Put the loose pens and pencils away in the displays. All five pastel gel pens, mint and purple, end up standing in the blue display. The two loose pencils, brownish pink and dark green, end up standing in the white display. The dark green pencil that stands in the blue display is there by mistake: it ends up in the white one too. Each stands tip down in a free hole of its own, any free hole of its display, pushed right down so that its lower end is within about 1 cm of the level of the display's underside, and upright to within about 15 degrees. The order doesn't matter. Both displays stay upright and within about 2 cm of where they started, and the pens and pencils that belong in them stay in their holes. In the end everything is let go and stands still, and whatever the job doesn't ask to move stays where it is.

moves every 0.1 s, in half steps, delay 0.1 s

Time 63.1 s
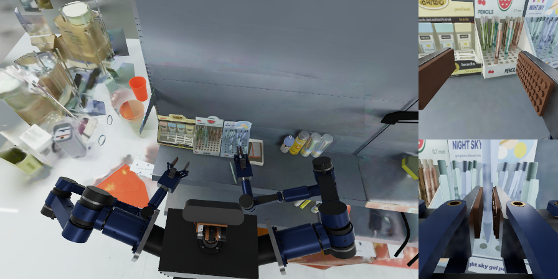C558 R548794424492503600600500508008 L472785399541521589591500458058

R494506502
R488510504
R493516503
R497524503
R500528500
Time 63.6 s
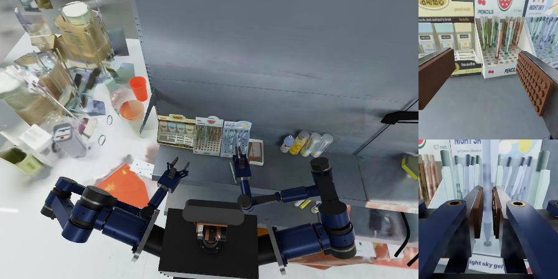C558 R547796425492502600600500508008 L472785399541521589591500458058

R499530498
R500528500
R500524500
R500512500
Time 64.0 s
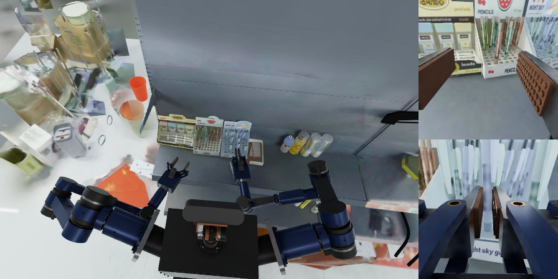C558 R546802425492502600600500508008 L472785399541521589591500458058

hold
hold
hold
R500500497502500499514
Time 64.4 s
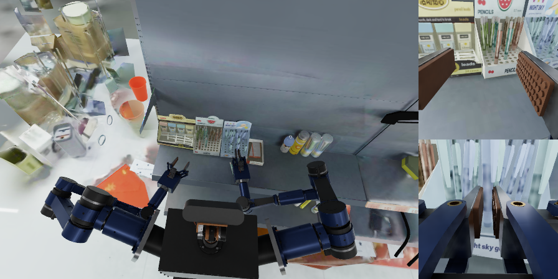C558 R546803425492503600600500508008 L472785399541521589591500458058

R500500497502500499510
R501498482500500500508
R502496465497500500500
R501498456471498495500
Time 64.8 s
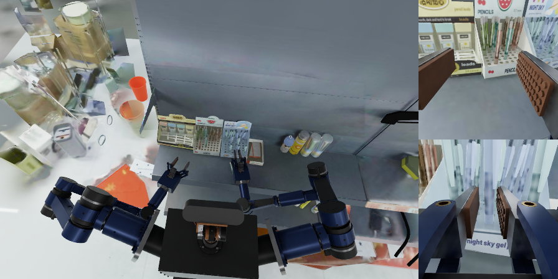C558 R546803422491503600600501509017 L472785399541521589591500458058

R501498456445496493500
R495486465438494490512
R496484483461496493512
R494480489462496494509
